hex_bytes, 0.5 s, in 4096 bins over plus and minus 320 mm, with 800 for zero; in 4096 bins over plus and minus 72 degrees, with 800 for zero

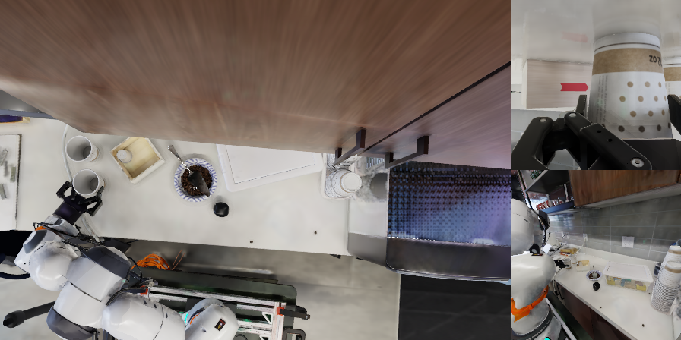R -543 1503 128, 45 39 80, -87 0 49, 74. Camera 1560, 1 99 11, 100 -1 0

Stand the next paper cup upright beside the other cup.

7FE80380280080080028A
